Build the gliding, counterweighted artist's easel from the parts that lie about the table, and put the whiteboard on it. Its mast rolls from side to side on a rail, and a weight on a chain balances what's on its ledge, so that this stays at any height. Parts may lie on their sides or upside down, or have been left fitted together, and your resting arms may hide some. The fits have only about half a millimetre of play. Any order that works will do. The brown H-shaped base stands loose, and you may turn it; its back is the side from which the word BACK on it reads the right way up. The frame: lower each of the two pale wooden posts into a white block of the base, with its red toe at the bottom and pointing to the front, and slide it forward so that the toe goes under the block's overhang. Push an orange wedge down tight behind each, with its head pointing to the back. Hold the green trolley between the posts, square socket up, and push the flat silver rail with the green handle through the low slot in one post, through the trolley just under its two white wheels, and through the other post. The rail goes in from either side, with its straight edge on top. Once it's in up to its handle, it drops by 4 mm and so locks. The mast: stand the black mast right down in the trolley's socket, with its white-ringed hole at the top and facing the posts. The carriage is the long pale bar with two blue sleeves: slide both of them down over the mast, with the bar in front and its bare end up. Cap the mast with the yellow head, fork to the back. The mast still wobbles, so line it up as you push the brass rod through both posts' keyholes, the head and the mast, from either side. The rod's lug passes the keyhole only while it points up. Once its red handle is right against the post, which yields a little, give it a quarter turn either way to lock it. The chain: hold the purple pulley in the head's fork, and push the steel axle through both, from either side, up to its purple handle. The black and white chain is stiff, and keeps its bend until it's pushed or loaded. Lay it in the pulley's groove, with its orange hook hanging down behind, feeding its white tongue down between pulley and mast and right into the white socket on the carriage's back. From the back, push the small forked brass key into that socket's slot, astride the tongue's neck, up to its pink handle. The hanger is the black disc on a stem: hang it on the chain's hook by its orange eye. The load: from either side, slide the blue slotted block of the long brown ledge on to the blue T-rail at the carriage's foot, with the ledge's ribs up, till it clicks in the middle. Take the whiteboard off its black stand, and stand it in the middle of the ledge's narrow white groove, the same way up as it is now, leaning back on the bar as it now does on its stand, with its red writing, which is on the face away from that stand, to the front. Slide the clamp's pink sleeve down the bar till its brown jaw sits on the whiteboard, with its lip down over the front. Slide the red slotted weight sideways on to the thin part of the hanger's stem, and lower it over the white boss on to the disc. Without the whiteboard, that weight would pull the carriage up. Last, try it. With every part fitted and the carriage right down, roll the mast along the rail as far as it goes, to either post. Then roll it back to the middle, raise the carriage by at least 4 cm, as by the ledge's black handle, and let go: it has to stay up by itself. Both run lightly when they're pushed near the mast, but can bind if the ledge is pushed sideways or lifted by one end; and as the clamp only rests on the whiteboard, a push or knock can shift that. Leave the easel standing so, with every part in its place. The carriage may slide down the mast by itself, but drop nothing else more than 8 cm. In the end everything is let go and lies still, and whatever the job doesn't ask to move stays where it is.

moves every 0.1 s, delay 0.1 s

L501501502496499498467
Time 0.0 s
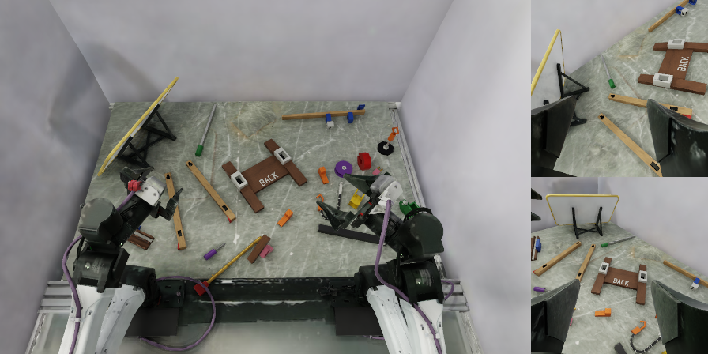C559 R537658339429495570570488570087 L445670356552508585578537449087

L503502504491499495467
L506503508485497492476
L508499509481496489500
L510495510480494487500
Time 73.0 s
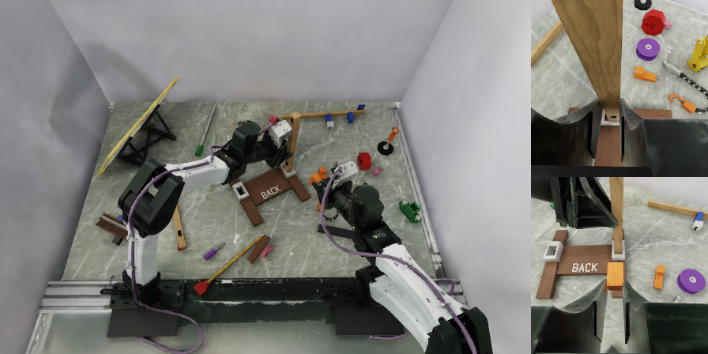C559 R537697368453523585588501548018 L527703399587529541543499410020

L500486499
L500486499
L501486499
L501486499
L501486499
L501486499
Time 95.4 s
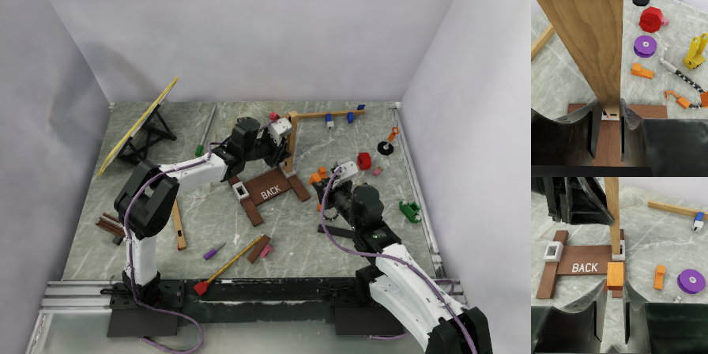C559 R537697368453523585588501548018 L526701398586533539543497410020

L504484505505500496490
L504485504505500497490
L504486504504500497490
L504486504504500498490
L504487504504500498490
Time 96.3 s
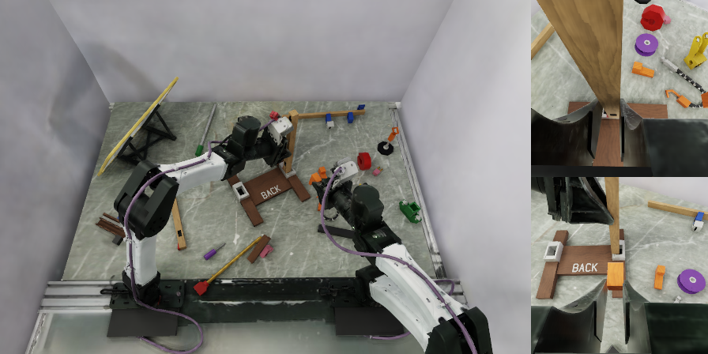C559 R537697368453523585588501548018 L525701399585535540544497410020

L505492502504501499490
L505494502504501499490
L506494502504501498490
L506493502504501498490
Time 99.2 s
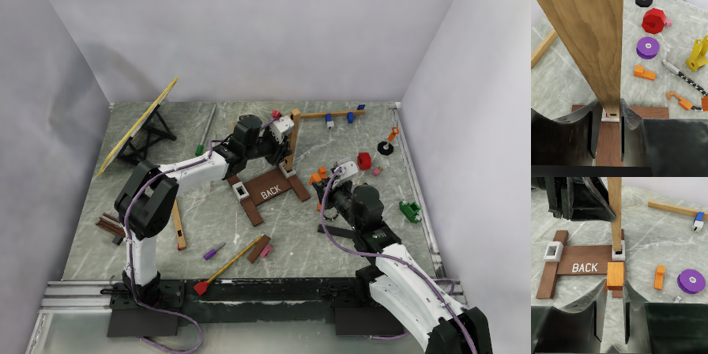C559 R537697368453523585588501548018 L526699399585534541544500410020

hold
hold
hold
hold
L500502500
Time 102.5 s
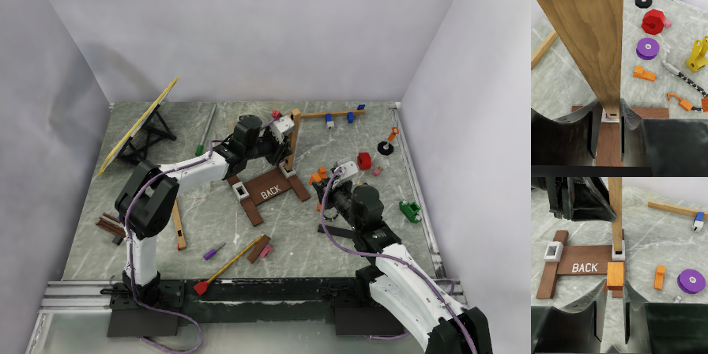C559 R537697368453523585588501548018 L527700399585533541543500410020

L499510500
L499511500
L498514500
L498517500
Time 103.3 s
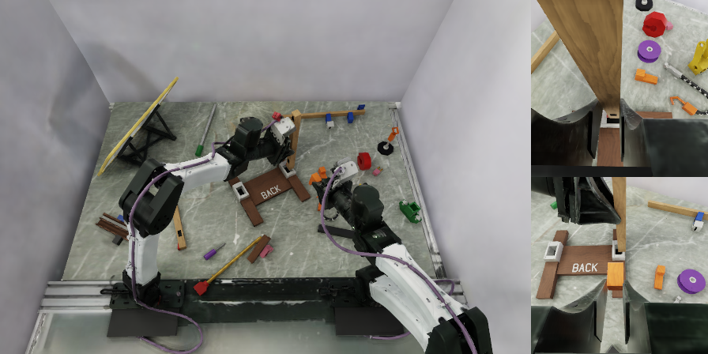C559 R537697368453523585588501548018 L528701401586530541543501410020

L494527497497500502490
L493527496496500503490
L493527496496500504490
L492527495495499505490
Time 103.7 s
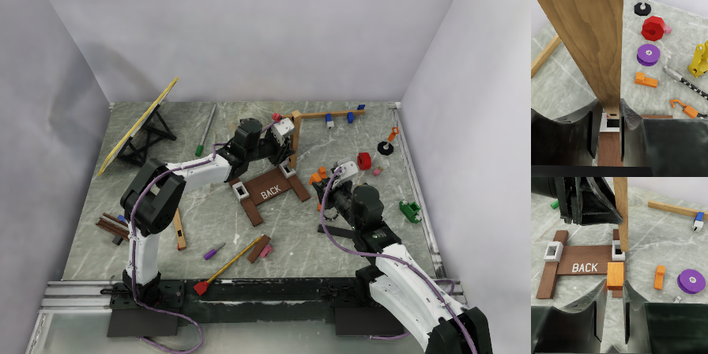C559 R537697368453523585588501548018 L529701401587527541542502409020

L492527495495499505490
L492527495495499505490
L492527495495499505490
L492527495495499505490
L492527495495499505490
L492527495495499505490
L492526495495499505490
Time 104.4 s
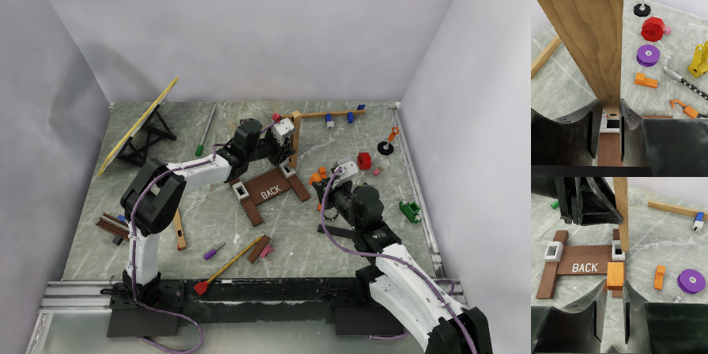C559 R537697368453523585588501548018 L529701401588526541541502409020

L492526495494499506490
L493521496495499505490
L494516497496499504490
L496510498497499503490
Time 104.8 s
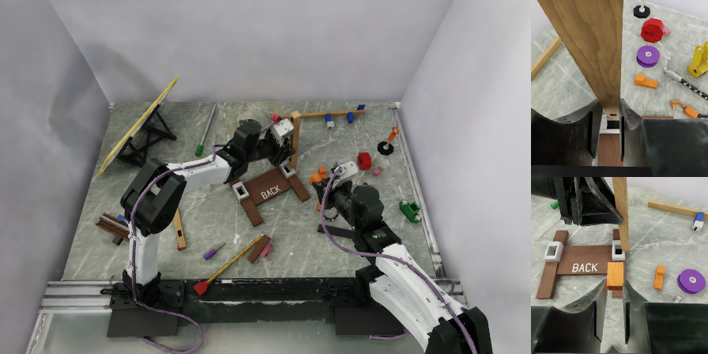C559 R537697368453523585588501548018 L529701401588526541541502409020

L497505499498499503490
L498499499498500502490
L499494499
L497491498497499503490
L495487496496499504490
L494485495495499505490
L492482494495498505490
L492482494496498504490
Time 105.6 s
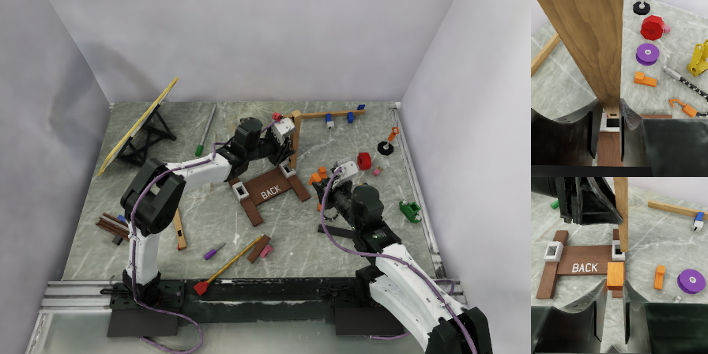C559 R537697368453523585588501548018 L529701400587530539541500409020

L492483494497498503490
L493482497
L495482498
L495482498
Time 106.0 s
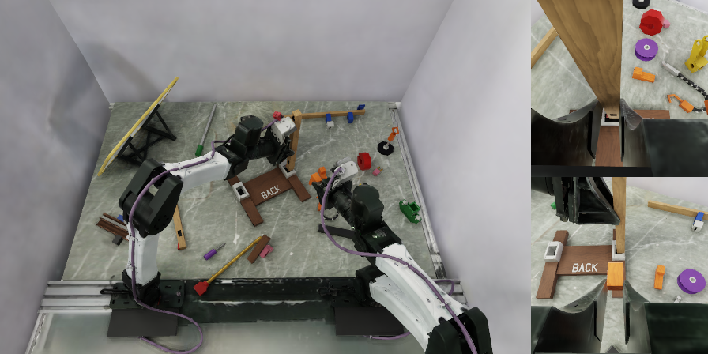C559 R537697368453523585588501548018 L528701400586532539541499409020

L495482498
L495482499
L495482499
L495482498
L495482498
L495482498
L495482499
L495482499
L496483499
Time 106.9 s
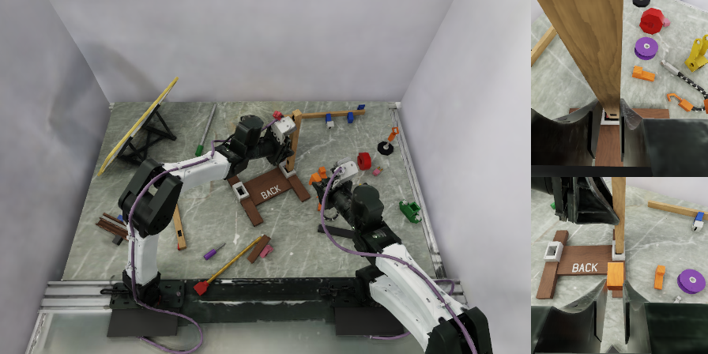C559 R537697368453523585588501548018 L527702399585535539542498409020

L498480501
L498480501502499499490
L498480501502499499490
L498480501502499499490
L498480501503499498490
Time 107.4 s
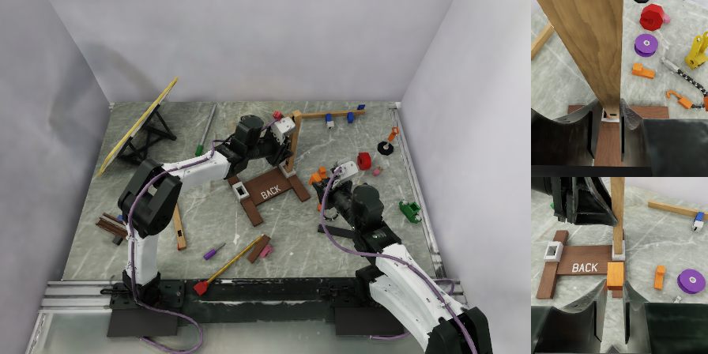C559 R537697368453523585588501548018 L527702399585535539542498409020

L498480501503499498490
L499481500503499498490
L500482501503499498490
L500482501503499498490
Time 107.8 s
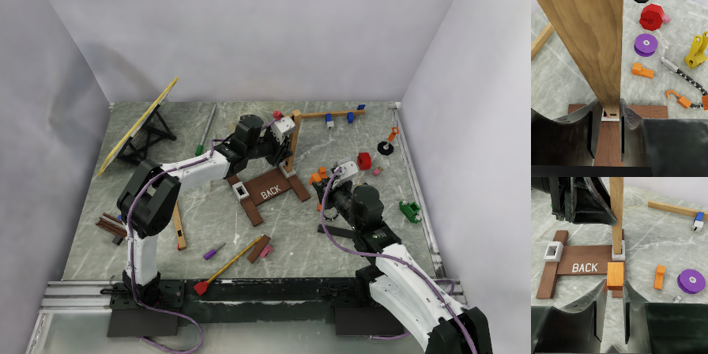C559 R537697368453523585588501548018 L527701399585535539542498409020

L500483502503499498490
L500483502503499498490
L499484502503499498490
L499486502503499498490
L499488502503498498490
L499490502503498498490
L499492502503498498490
L498494502503499498490
L498493502503499498490
L499493502503499498490
L499493501503499498490
L499493501503499498490
L499493502503499498490
L499493502503499498490
L499493501503499498490
L499493501503499498490
L499493501503499498490
L499493501503499498490
L499493502503499498490
L499494501503499498490
L500494501502499498490
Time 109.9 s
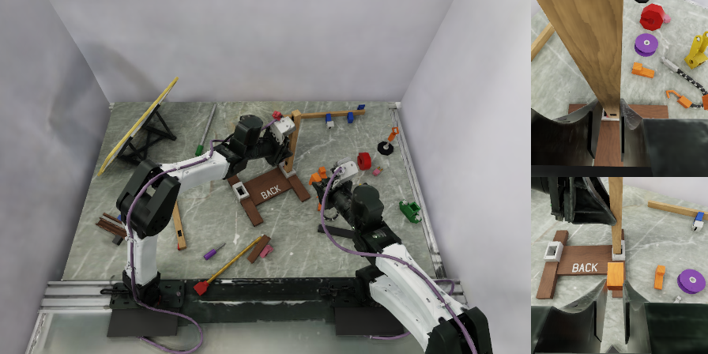C559 R537697368453523585588501548018 L527701399585535539542498409020

L500494501
L500493501
L500494501
L500493501
L500494501
L500493501
L501493501
L501493501
L500494501
L500493501
L500493501
L501493501
L501493501
L500493501
L500493501
L500493501
L501493501
L501494501
L501494501
L500494501
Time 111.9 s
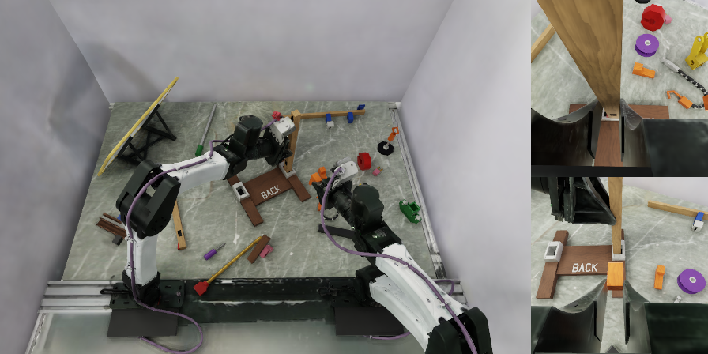C559 R537697368453523585588501548018 L526701399585535540543498410020

L500494501
L500494501
L501494500
L501494500
L501494500
L500494501
L500494501
L501494501
L501494500
L501494500
L501494501
L501494501
L501494501
L501494501
L501494501
L501494501
L501494500
L501494500
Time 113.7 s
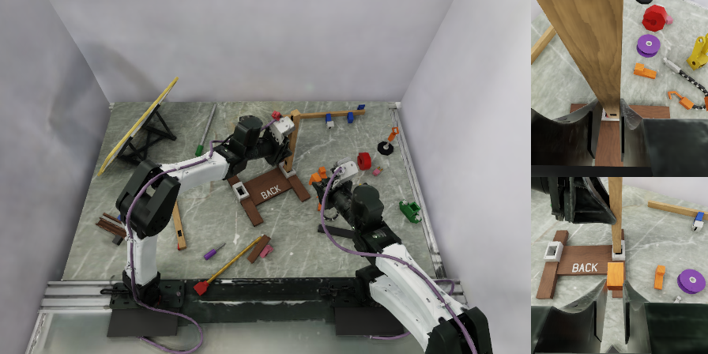C559 R537697368453523585588501548018 L526701399585534541544499410020

L501495500
L500497500
hold
hold
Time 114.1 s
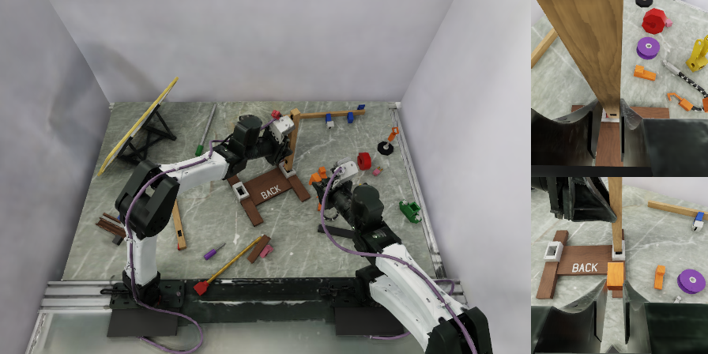C559 R537697368453523585588501548018 L526700399585533541544499410020

hold
L500502500
L500505500
L500508500
L501510500
L501513500
L501515501
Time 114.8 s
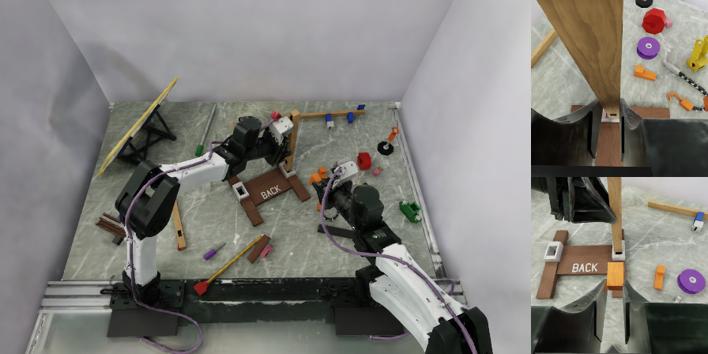C559 R537697368453523585588501548018 L526701399585532541544499410020

L501518501
L502520501
L502521501
L502524501
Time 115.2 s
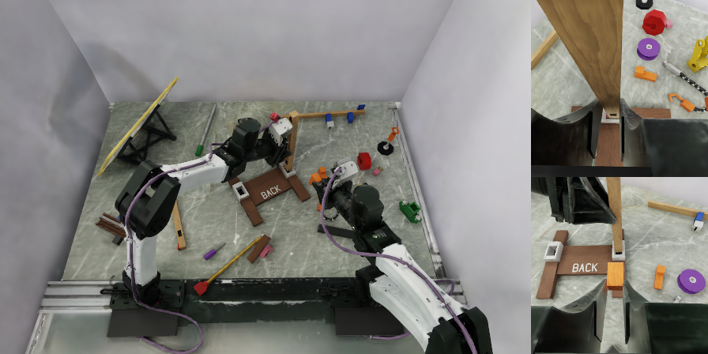C559 R537697368453523585588501548018 L526701399586531542544500410020

L502527501498500502490
L502530501497500503490
L501529501497500503490
L501528502496500503490
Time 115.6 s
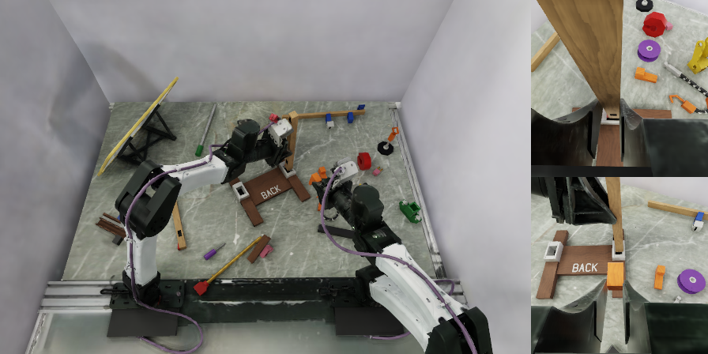C559 R537697368453523585588501548018 L526701399586529542544501410020

L500527501496500503490
L501527501496500503490
L501527501496500503490
L501527501496500504490
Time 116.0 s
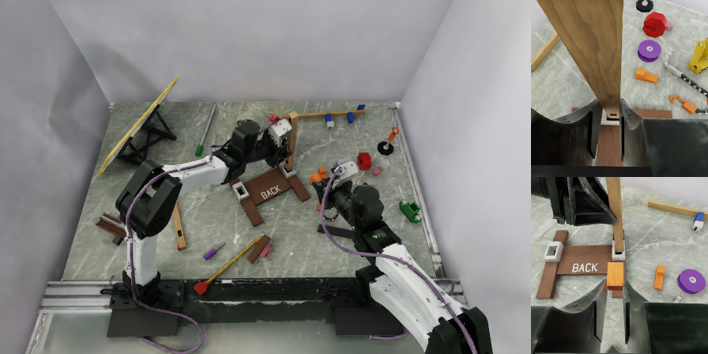C559 R537697368453523585588501548018 L526701399586529542544501410020

L501528501496500504490
L501528500496500504490
L500528501496500504490
L500527501496500504490
L500527501496500504490
L501527501496500504490
L500528501496500504490
L500528501496500504490
L500528501496500504490
L501528501496500504490
L501528501496500504490
L500526500496500504490
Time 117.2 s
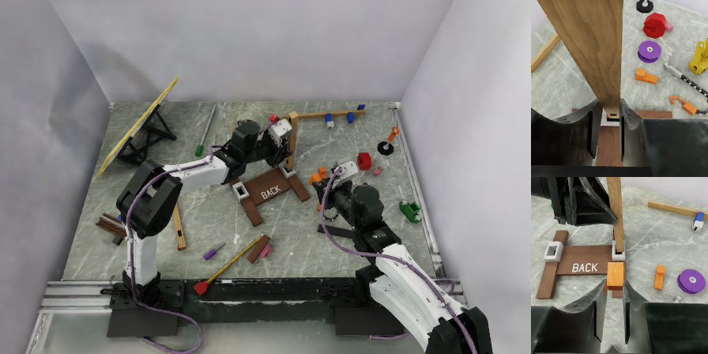C559 R537697368453523585588501548018 L527701400586528542544501410020

L499526500496500505490
L499527500496500505490
L498526500496500505490
L498526500496500505490
L498526500496500505490
L499526500496500505490
L499526500496500505490
L499526499495500505490
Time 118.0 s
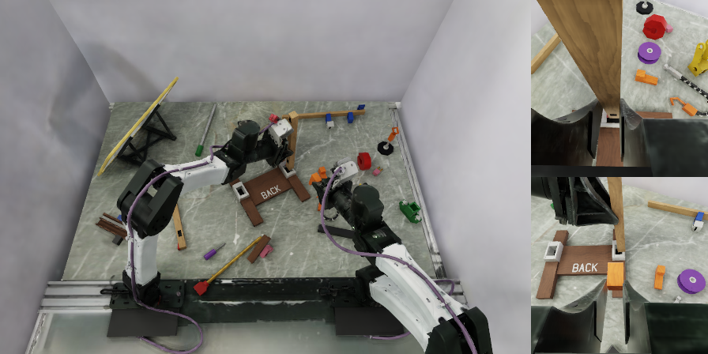C559 R537697368453523585588501548018 L527701400586527542544501410020

L498519499497500504490
L499512499498500503490
L499506499499500502490
L499500499500500501490
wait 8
L500498500
L500495500
L500494500
L499492499498500502490
L499491499497500503490
L499490499497500504490
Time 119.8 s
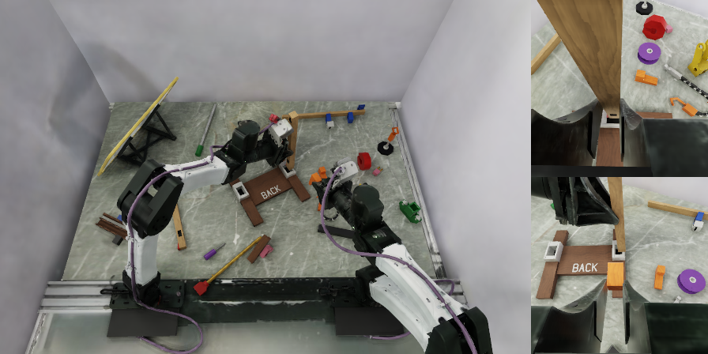C559 R537697368453523585588501548018 L527701400586528542544501410020

L499489499497501503490
L499488498497501503490
L500488499
L502486499
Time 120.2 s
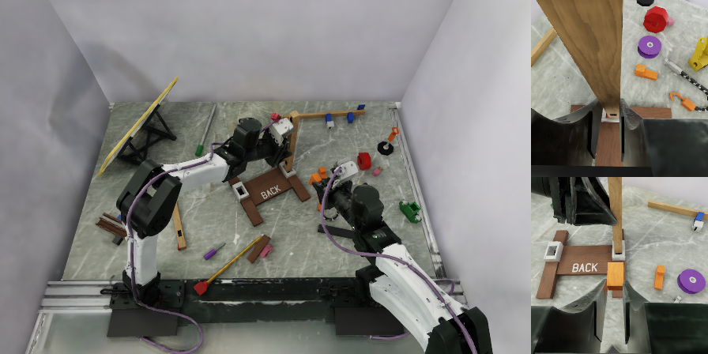C559 R537697368453523585588501548018 L526702400585534541544499410020

L501487499
L501487500
L501487500
L501487500
L501487499
L501487500
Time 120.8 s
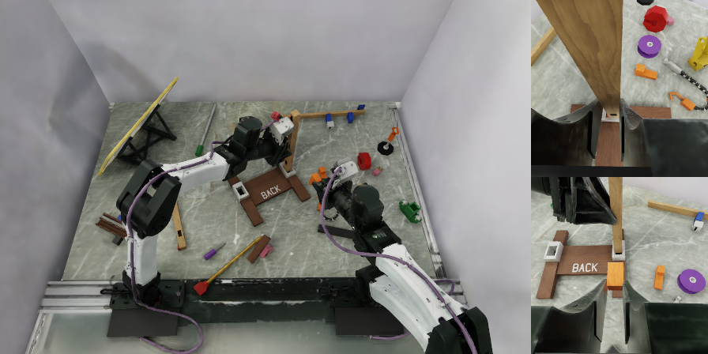C559 R537697368453523585588501548018 L526702400585534541544499410020

L501488499
L501488500
L502489500
L503489500
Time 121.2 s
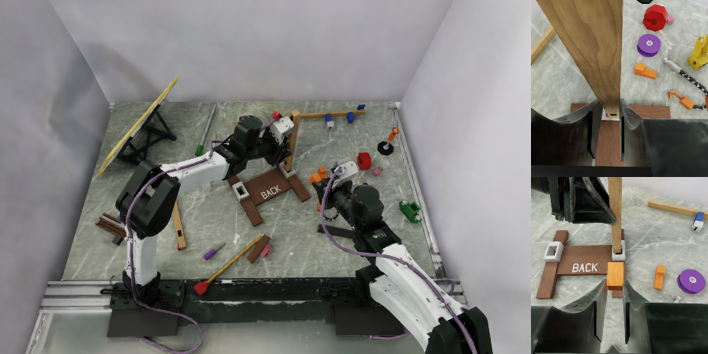C559 R537697368453523585588501548018 L526701399584535541544499410020

L503488500
L503488501
L502488501
L502488501
L502488501
L503488501
L502489501
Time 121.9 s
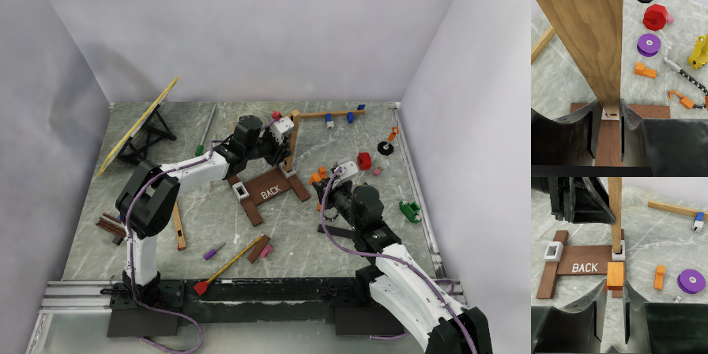C559 R537697368453523585588501548018 L526701399584535541544499410020

L503489500
L503489501502500498490
L503489500502500498490
L502489501502500498490
L502488501502500498490
L502489501502500498490
L502488502502500498490
L502489502502500498490
L502489502502500498490
L502489502502500498490
L503489502502500498490
L503488502502500498490
L502489502502500498490
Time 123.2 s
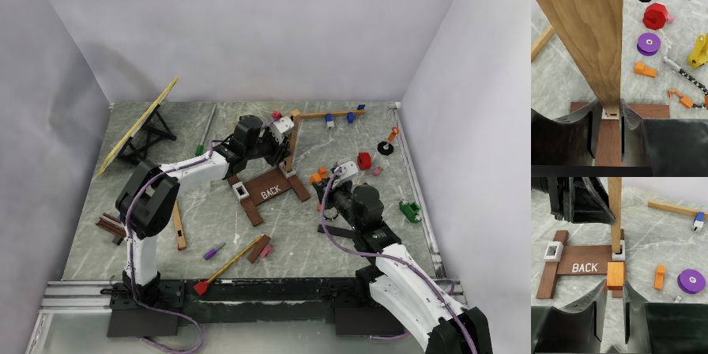C559 R537697368453523585588501548018 L526702399584536540544498410020

L502489502503500497490
L503489502503500497490
L503489502503500497490
L503489502503500497490
L502489502503500497490
L502489502503500497490
L502489502503500497490
L503489502503500497490
L502490502502500497490
L502490502502500498490
L502491502502500498490
